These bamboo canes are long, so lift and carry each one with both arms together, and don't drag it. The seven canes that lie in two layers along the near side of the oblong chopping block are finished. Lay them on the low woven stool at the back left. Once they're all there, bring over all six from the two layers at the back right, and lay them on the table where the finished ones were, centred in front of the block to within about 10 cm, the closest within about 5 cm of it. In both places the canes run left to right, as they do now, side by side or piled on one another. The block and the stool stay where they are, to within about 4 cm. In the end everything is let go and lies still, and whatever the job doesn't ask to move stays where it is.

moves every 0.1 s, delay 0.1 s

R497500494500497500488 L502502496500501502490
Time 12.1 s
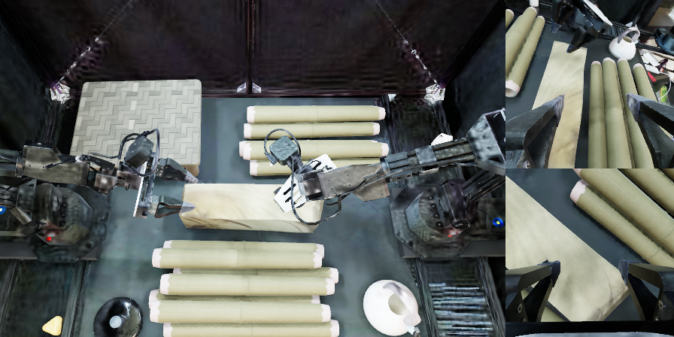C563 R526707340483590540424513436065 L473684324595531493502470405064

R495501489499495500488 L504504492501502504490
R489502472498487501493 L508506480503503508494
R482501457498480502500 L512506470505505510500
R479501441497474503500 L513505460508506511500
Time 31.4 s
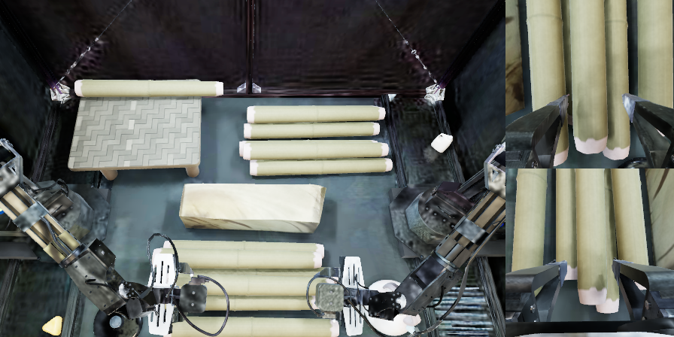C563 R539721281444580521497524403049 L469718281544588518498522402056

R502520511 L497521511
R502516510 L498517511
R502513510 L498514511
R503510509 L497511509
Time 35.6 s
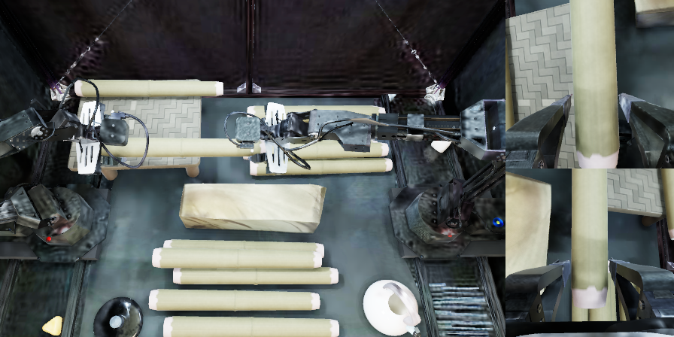C563 R498693361444579523503530405043 L427690359543586527500530405049

R467494551 L466493554501496500490
R462494559 L461493562501496500490
R458495564500500501490 L457494567501496500490
R458500564 L457499567501496499490
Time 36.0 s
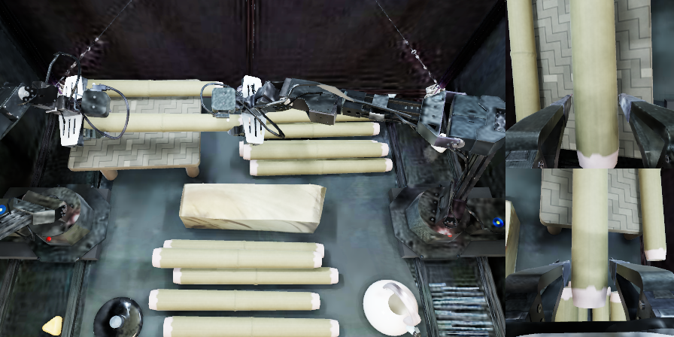C563 R484692379444580523504530405042 L413690377541587528501531405049

R461505561 L459503564501496499490
R469514549 L467514552501497499490
R477521539 L474522544502497499490
R488525524 L484527529502497499490
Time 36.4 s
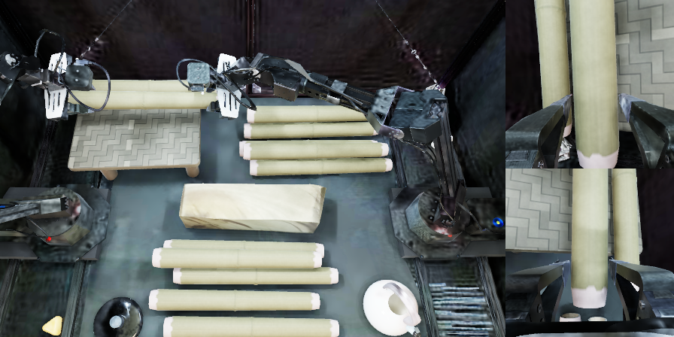C563 R472699396444580522504529404042 L401696394540587528501530405049

R495526514 L491528518502497499490
R498521506 L494524510502497499490
R500518503 L495519507501496499490
R500509503 L496512506501497499490
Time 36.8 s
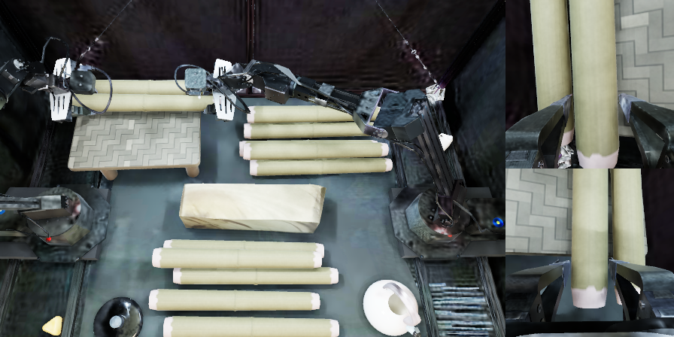C563 R471709399444579523504530405042 L400705397540587528500531405049

R500506502 L496509506501497499490
R500501503 L495503506501497499490
L495501506501497499490
R500498501 L496499506501497499490
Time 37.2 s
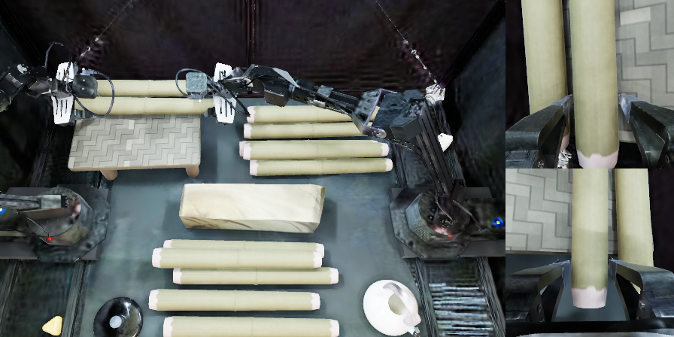C563 R471710399444579523504530405042 L400707397540587528500531405049

L495499506501496499490
R501498502 L496499505501497499490
R500498502 L495499505501497499490
R501498502 L496500505501497499490
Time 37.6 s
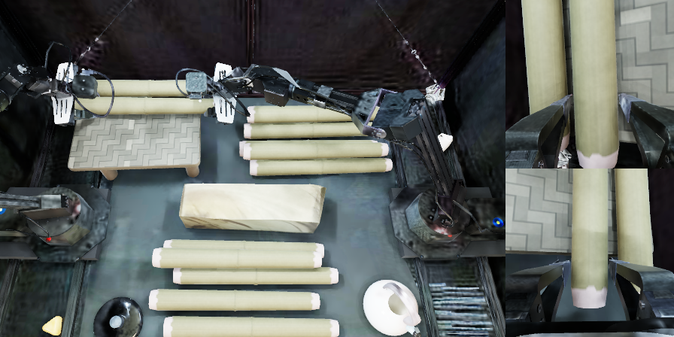C563 R470710399443579522504530405042 L400708397541587529501531405049

L497499504501497499490
L497498504500497500490
L497499503
L497499502
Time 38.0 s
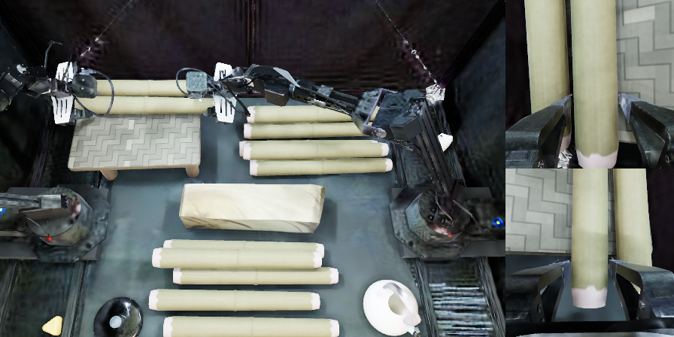C563 R470710399443579523503530405042 L400708398541586530502532405049

L497499502
L497499502
L497499502
L497499502
L497499502
L497499502
L497499502
L497499502
R501501499 L497501501
R501503498 L497504500
R500503497 L497506499
R500504496 L497507498
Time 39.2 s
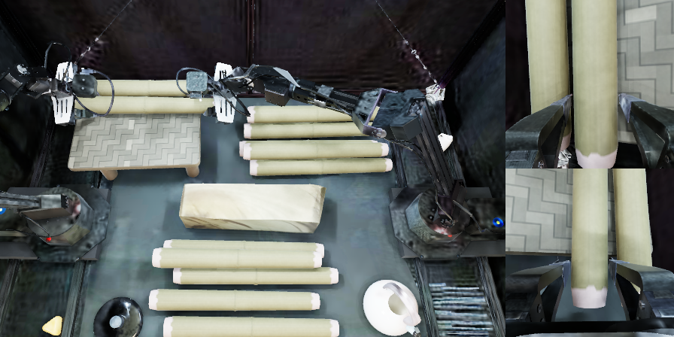C563 R470710399442579523503530405042 L399708398541586530503532405049

R501504496501500499514 L497506497500499500514
R501504495500500499512 L497505497499499500506
R500497493500499499508 L500498495
R496485492 L507492491499504500500
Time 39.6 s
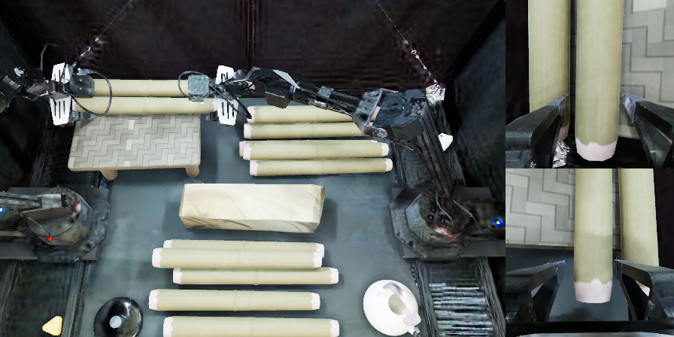C563 R472713399445580523504529405053 L396709399539586533508533406055

R497470485 L512477484499505500500
R498454479 L514463480499505500500
R507446464499500504500 L526462468497506500500
R514448451497500504500 L538465459496508500500
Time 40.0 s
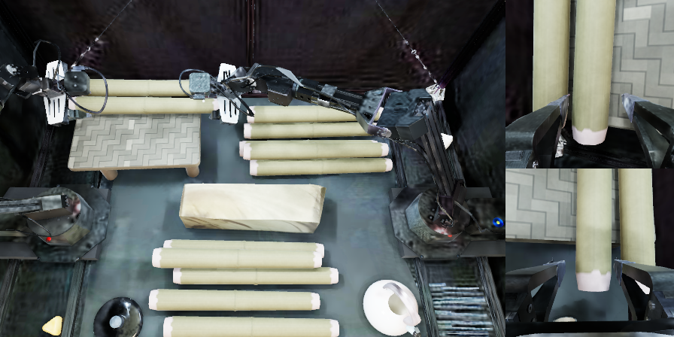C563 R475706396447582522503528404053 L398700393539587532510530405055

R523464435495500504500 L548479446495509500500
R529478427495500503500 L551491437495509501500
R531491422496500503500 L551504428494509501500
R532497419497499503500 L549512423494510501500
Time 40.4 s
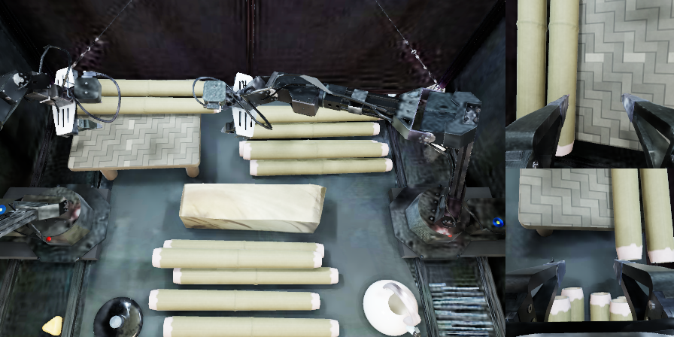C563 R486700378447582518500522402053 L412694378541587527509526404055

R529501425498498503500 L543514428496509502500
R526502431499498503500 L537515434497509502500
R523504439499498502500 L532516440498509502500
R522506442 L529515445499509502500
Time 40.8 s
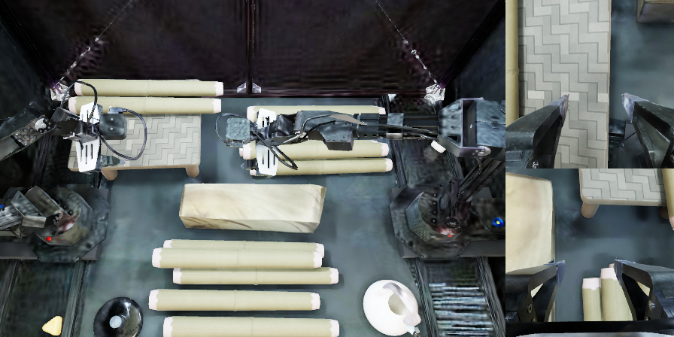C563 R499703353446583516498518402053 L429698353543588520508518402055

R522506443499498502500 L528516446500508503500
R522507442499498502500 L527516445501508503500
R525509435499497502500 L530519439502509503500
R528513430500497502500 L533520435502509503500
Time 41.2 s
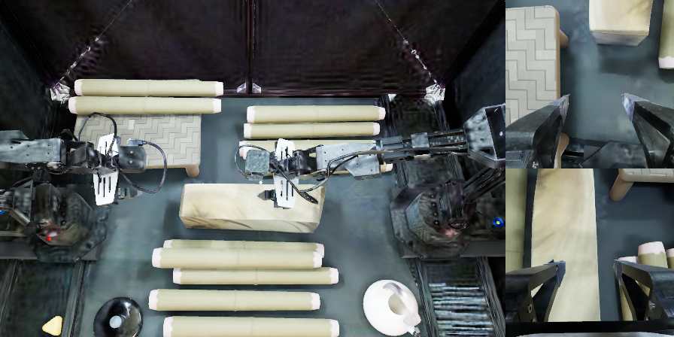C563 R509707335447583515496515401053 L440703334544588515508513401055

R532515425500496502500 L536521430502509502500
R533516422500495502500 L540518427502508501500
R532516428500495501500 L537516430502508500500
R530516434501496500500 L534515434503508500500
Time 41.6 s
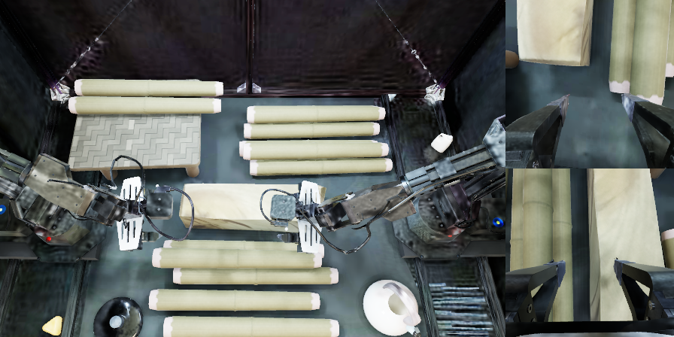C563 R522713311446583513495513401053 L454711311542590512505511401055

R522512452502496501500 L524511451503507499500
R514509466502496501500 L517507464502507499500
R507507482502497500500 L508502479502506499500
R502505490 L503499486502506499500
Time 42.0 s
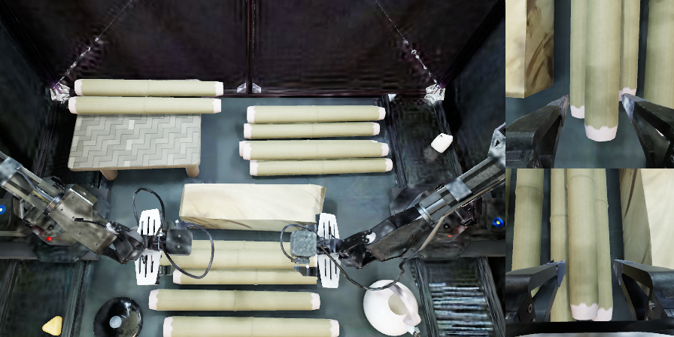C563 R528715299444582513496514401053 L461715300542590511504511401055

R501504492 L500497490502505499500
R501504493 L499497490502506499500
R501503492 L499497491502506499500
R500503493 L499497491502506499500
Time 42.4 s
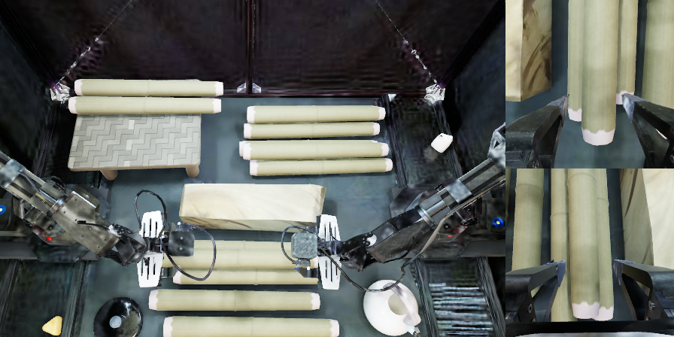C563 R528716299444582514497514401053 L461715300542590511503511401055

R500502494 L500498493502504500500
R499501497 L499499497
R499500498
R499499499
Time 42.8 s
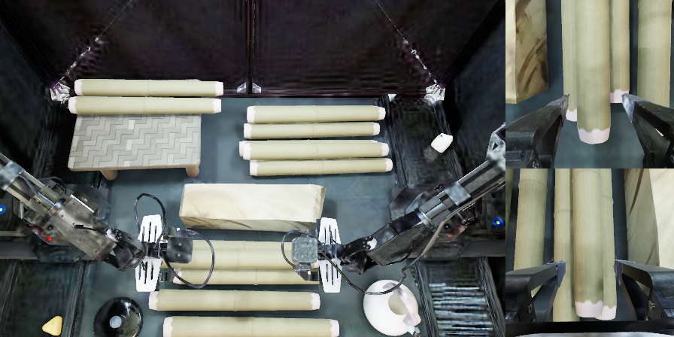C563 R528717298445582514498515401053 L461714298542590511500512401055

R499499498
R499499499
R499498498
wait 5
R500505501 L500505501
R500511502 L500511501
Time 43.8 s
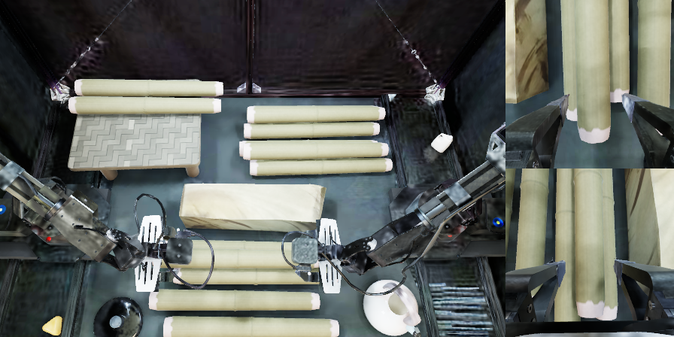C563 R528716297444582513498515401053 L461714298542590511499513401055

R500519503 L500519502
R502527505 L498526505
R503526506 L496526506
R504522507 L497522507
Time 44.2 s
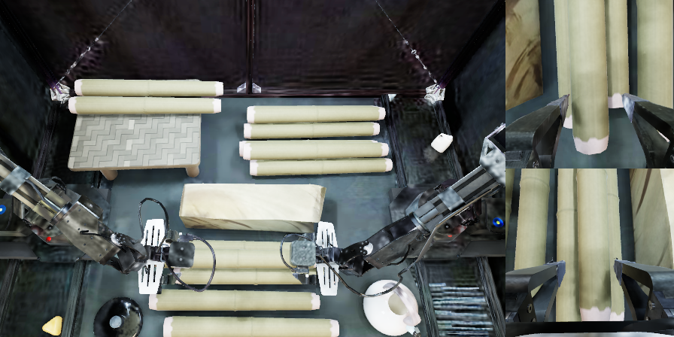C563 R527722297443581512498514401053 L462720297543590510498512401055

R503517508 L497517507
R504515508 L497514507
R504511508 L496509505
R504508507 L496507505
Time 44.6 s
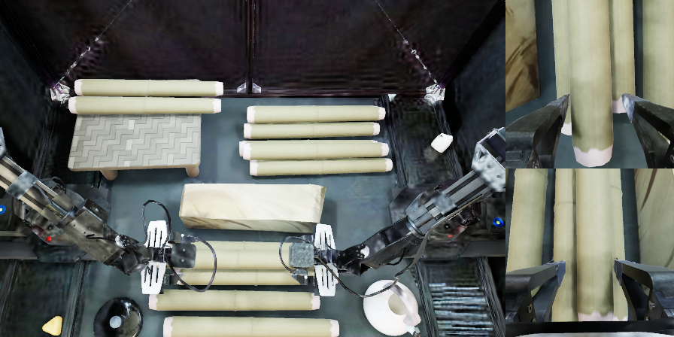C563 R527726297443581512499514401053 L462724298544589511498513401055

R503506506 L495506504
R504505507 L496505504
R504505507 L496504504
R504505507 L495505504
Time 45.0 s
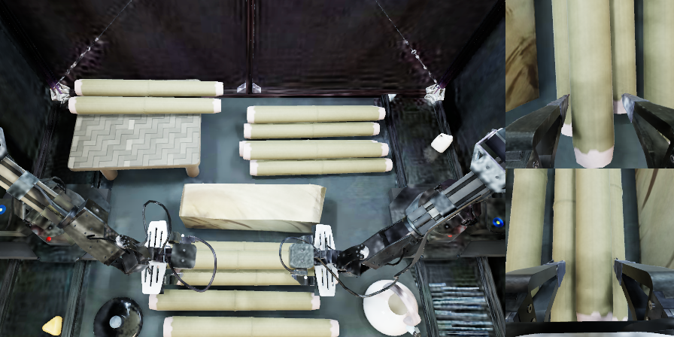C563 R528726297443582512499514401053 L462724298543589511498513401055

R502503505 L496504504
R501502503 L498502502
R502502502
R501501501
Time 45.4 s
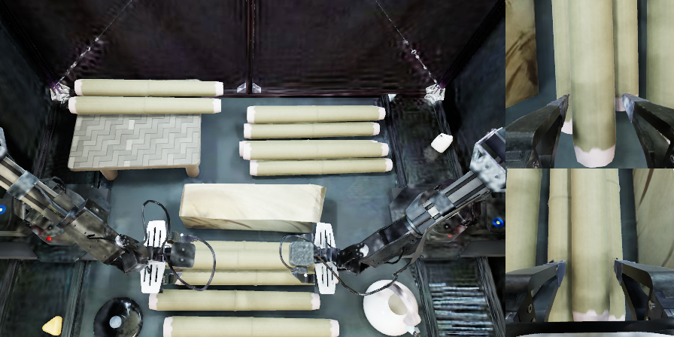C563 R528727299444582513498515401053 L461725299542590511499513401055

hold
hold
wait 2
R499500500500500500476 L500500500500500499475
R500500500500500500476 L500500501500500499475
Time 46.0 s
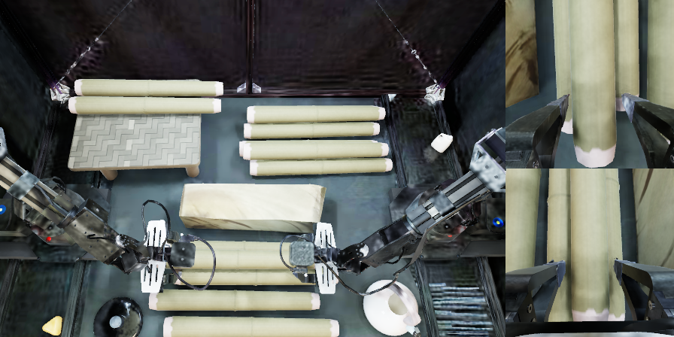C563 R528727299444582513498515401043 L461725299542590511499513401048

R499499500500500500486 L500500500500500500482
R500500499500500500487 L500500499500500500482
R500500500500500500487 L500500499500500500482
hold
R500495499 L500495499
R500491499 L500491499
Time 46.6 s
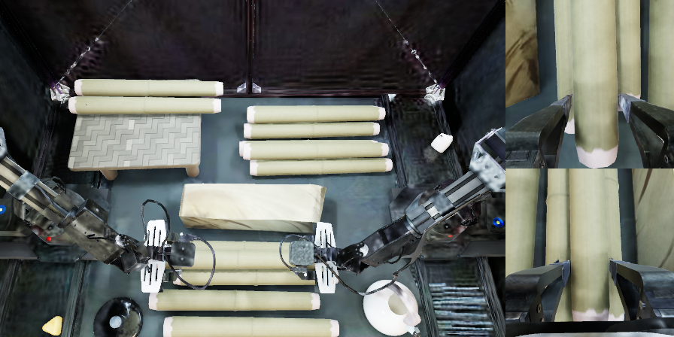C563 R528727299445582513498515401043 L461725299543590511499513401048

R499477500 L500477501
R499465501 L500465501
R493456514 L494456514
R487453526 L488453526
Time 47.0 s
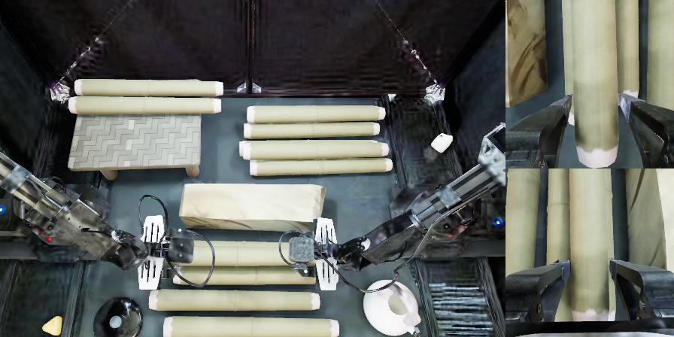C563 R528719300446583514500517401035 L459717301541590512498514401043

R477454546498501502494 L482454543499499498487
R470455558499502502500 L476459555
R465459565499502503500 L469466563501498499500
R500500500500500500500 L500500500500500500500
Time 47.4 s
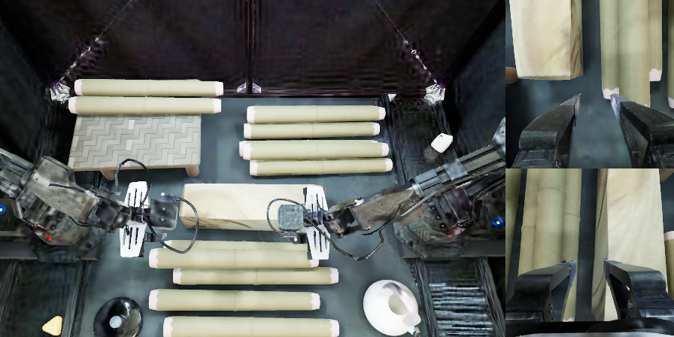C563 R521707316447583514502518402030 L453703316543589512498515401030

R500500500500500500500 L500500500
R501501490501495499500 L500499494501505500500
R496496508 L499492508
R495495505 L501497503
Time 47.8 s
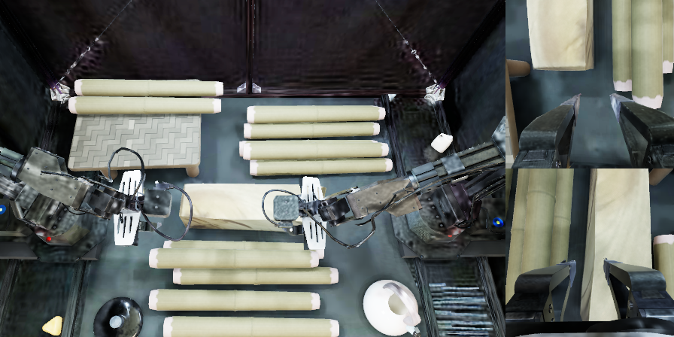C563 R521707318448584514503519402030 L451702318543590513499515401030

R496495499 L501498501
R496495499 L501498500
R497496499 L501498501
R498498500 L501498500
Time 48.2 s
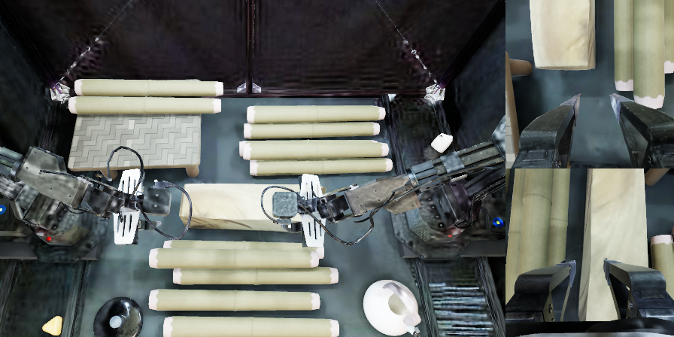C563 R520706319447584514502518402030 L451702319543589513499515401030

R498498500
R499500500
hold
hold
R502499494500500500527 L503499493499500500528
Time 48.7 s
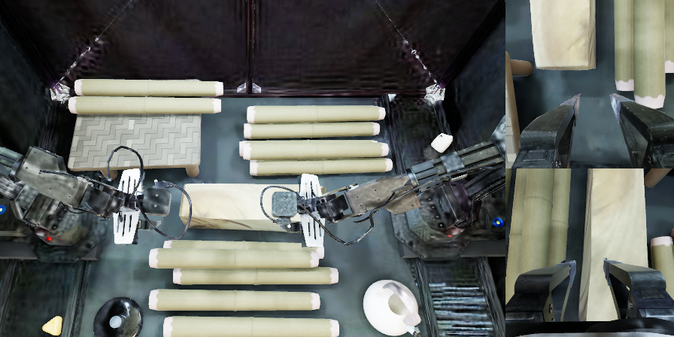C563 R519706318447583514502518402030 L451702319543589513499515401030

R504499487500500500527 L505498487499500500528
R509503470499500501516 L511505470499500500516
R513508455498500502500 L515512456499500500500
R516519451498499502500 L517522450498500499500
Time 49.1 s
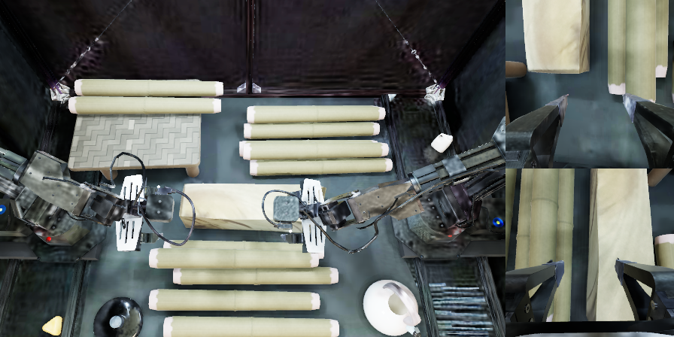C563 R520706313446583514499516401056 L453703313542590513500514401057

R518528453499498501500 L517529452
R514528468 L513526466
R511525480 L509520478
R508516492 L505510489
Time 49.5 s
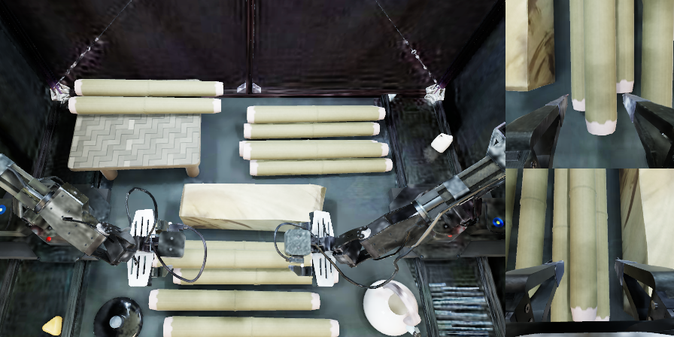C563 R524713298443582512499514401056 L458713299543590512500513401057

R507510498 L502504494
R506506499 L501500496
R506506499 L501500496
R506505499 L501500497
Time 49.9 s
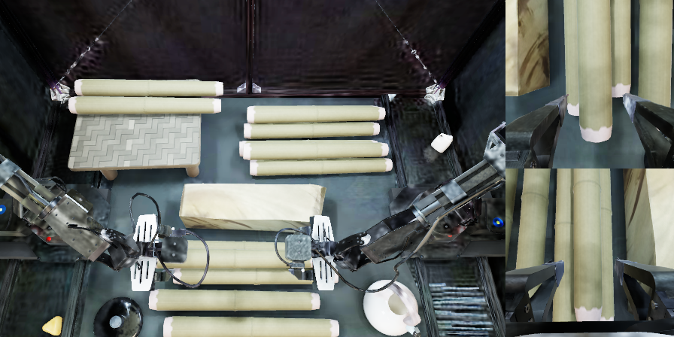C563 R524714298443581512499514401056 L459714298543590512500513401057

R506505499 L501500497
R504504499 L500499498
R503502500 L500499498
R502501500
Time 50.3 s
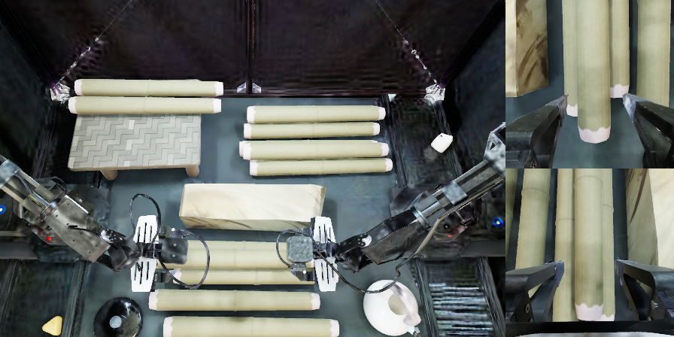C563 R526716298444582512500515401056 L459714298543590511500513401057

hold
hold
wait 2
R500505501 L500506502
R500511502500501500500 L500511503
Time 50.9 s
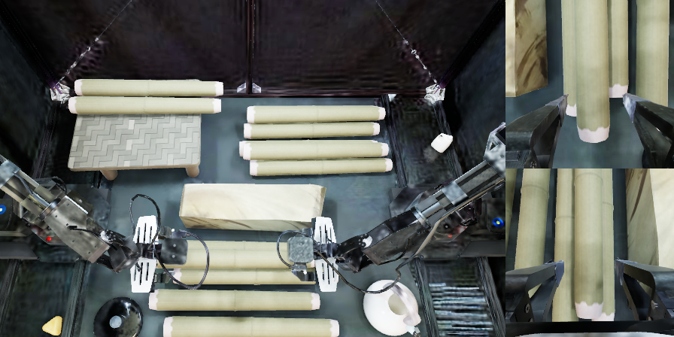C563 R526716298444582513500515401056 L459714297544589511500512401057

R500519503 L499521505
R500525504 L497529508
R500522504 L496527509
R499518504 L496522509
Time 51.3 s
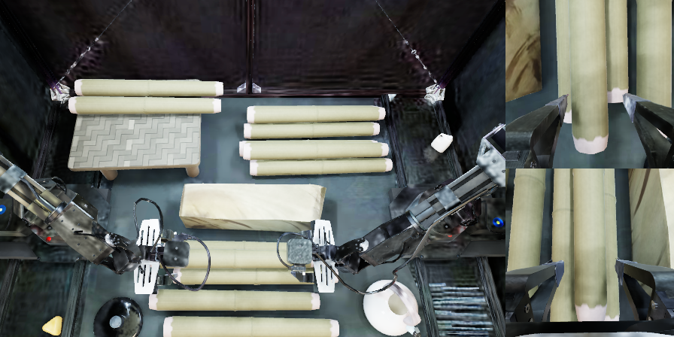C563 R527723298444582513500515401056 L460720297544589510499512401057

R499513505 L497517508
R499510505 L496515507
R499506505 L496510507
R499503505 L496507506
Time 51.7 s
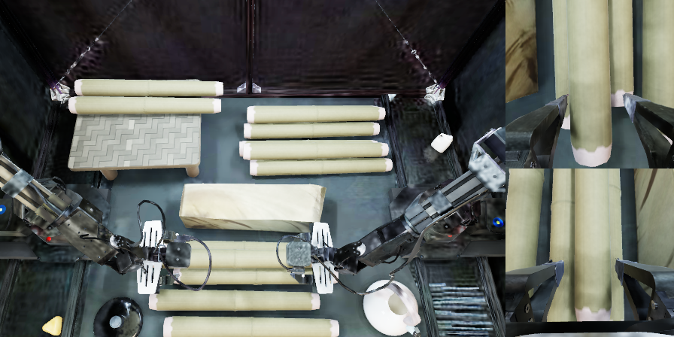C563 R526727298444582512500515401056 L460724298544589510499512401057

R499501504 L496506505
R499501504 L496505505
R499501504 L496505506
R499501504 L496505505
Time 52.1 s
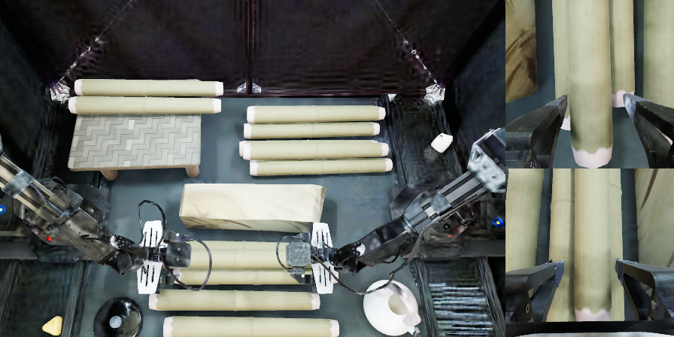C563 R526727298444582512500515401056 L460724298544589510499512401057

R500501504 L497504504
R500501502 L498503503
L499501502
hold
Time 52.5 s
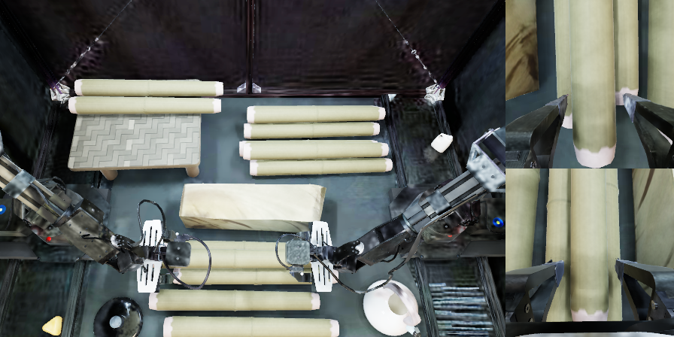C563 R526727299444582513500515401056 L459725299543589511500512401057

hold
hold
hold
R500500500499501500473 L500500500500500501472
R500500500500501500473 L500500499500500501472
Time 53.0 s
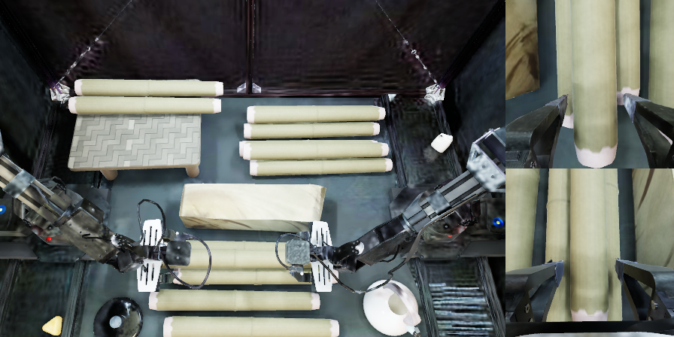C563 R526727299444582513499515401045 L459726299543590511500512401048

R500499500500500500484 L500499499500500500482
R500499500500500500487 L501499499500500500482
R500499500500500500487 L501499499500500500482
R500499500500500500487
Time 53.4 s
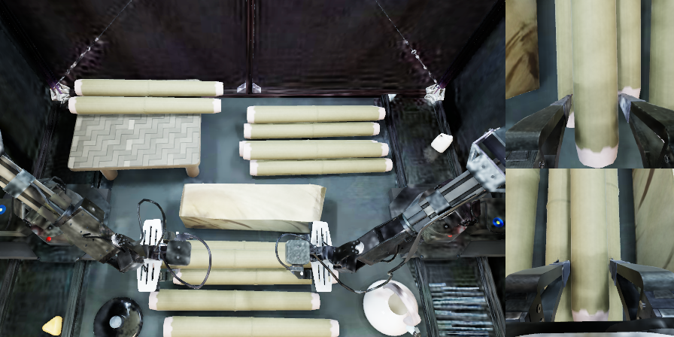C563 R526727299444582513499515401043 L459726299543590511500512401048

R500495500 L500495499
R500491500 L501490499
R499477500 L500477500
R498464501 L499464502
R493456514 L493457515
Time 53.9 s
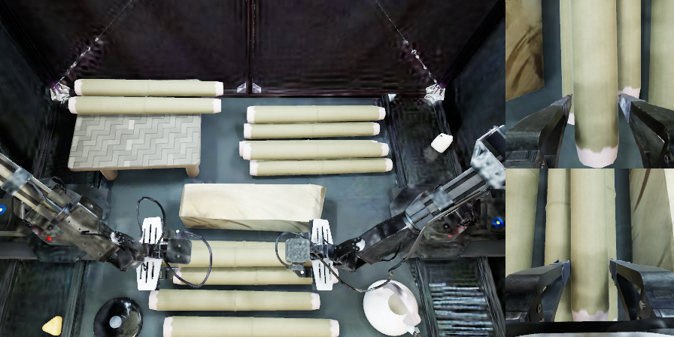C563 R527724300445583513500516401040 L459722300542590512500513401045

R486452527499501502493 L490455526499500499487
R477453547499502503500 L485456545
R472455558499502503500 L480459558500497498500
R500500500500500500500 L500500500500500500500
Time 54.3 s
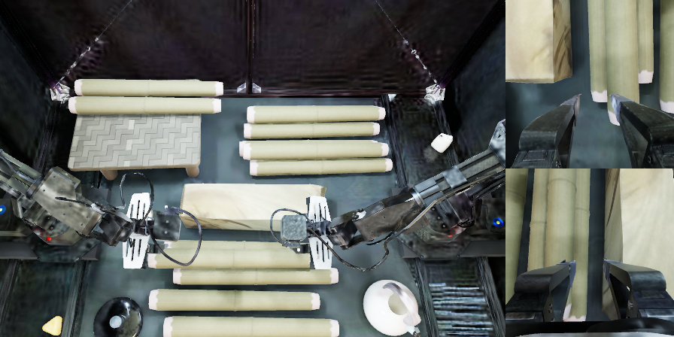C563 R521709314446583514502518402030 L453705314543590512498514401030

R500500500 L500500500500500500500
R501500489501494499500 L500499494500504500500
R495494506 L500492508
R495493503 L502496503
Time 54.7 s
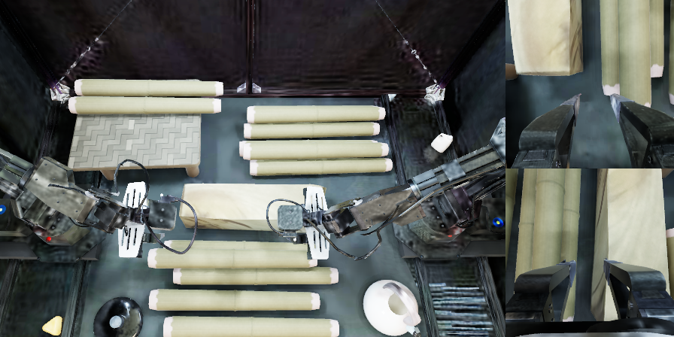C563 R523711315448584514501518402030 L453705314542590512499514401030

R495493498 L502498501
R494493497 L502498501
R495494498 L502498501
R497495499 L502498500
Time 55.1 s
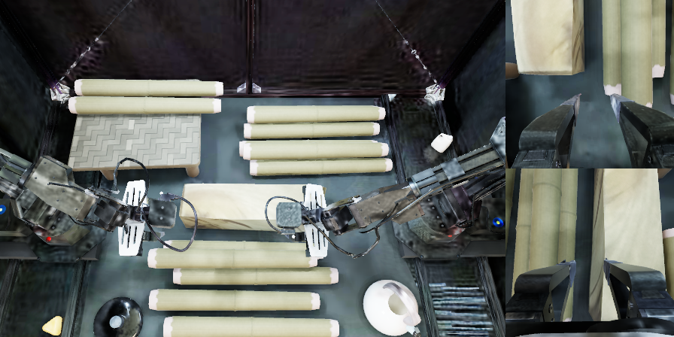C563 R522710314447584514501517402030 L453705314542590512499514401030

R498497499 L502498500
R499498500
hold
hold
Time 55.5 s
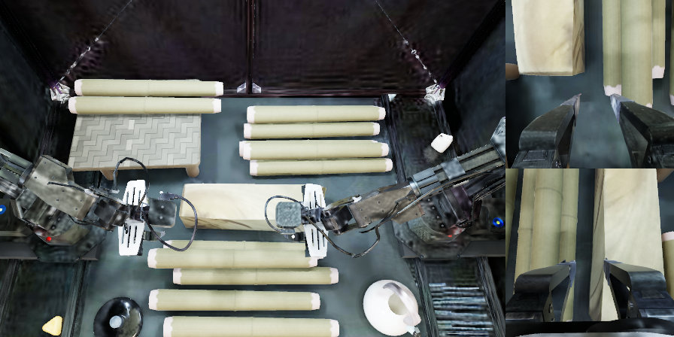C563 R521709314447583514502517402030 L453705314542590512499514401030

hold
R503500495500500500519 L502499495500500500525
R506500490500500500519 L505499491500500500525
R514504478495501496511 L509505478496500500514
R521509467491501491500 L513512468492500500500
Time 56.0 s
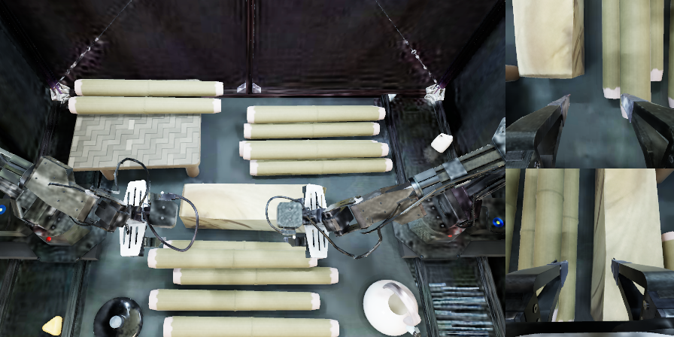C563 R523708312447584513501516401048 L455705312543590512500513401054

R525519465488502488500 L513521464489500500500
R524524465486502488500 L512528466488500500500
R517524476491501492500 L508526475492500500500
R513524484496500494500 L503523484496500501500
